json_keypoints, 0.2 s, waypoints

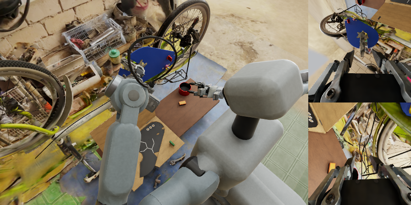R 445 -297 358, 89 31 -33, 43 -38 82, 47. L 418 137 846, 63 -49 -60, 1 78 -62, 54. Camera -18 423 1436, 41 -36 -84, -67 -74 0
{"right": {"points": [337.8, -333.9, 397.9, 430.2, -283.8, 330.9, 459.4, -309.5, 385.7]}, "left": {"points": [342.4, 195.3, 918.6, 418.6, 165.7, 823.3, 417.8, 107.9, 869.2]}}

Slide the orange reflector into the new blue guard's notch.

{"right": {"points": [343.6, -338.4, 386.1, 424.8, -286.2, 307.1, 462.4, -314.4, 356.4]}, "left": {"points": [342.2, 195.2, 918.5, 418.6, 166.0, 823.1, 417.8, 107.6, 869.5]}}
